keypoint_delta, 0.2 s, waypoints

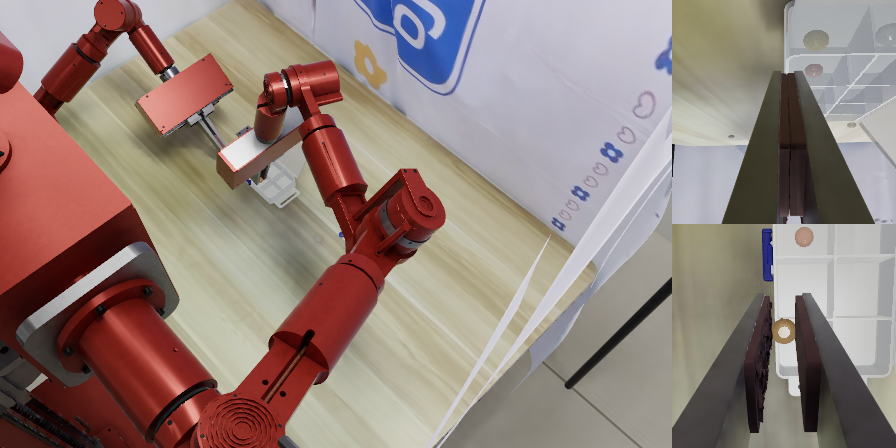R -139 967 678, -19 96 20, 73 0 68, 9. L -203 988 740, 56 60 -57, 73 -2 68, 0. Camera 1024, 0 86 51, 100 0 0

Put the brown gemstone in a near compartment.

R498503510503500503497500497 L499502501497503500497503500
